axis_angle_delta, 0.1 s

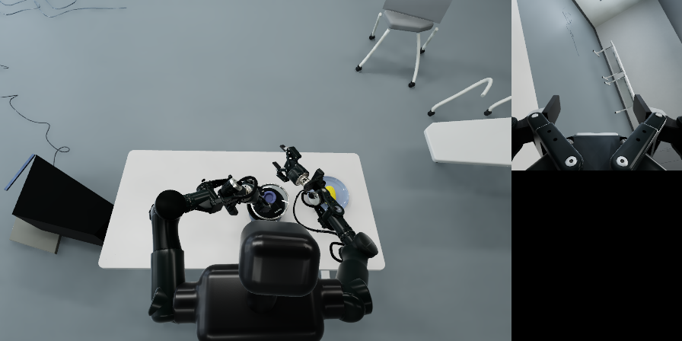R 599 -90 255, 82 56 -13, 36 -32 88, 88. L 438 -35 174, 28 -50 -82, 87 49 0, 87. Camera -104 10 1360, 49 -1 -87, -1 -100 0

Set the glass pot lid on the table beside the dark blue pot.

left position: 0.3 -0.4 -0.6; rotation: -0.74 -0.67 -0.01 1.4; gripper: 8.8
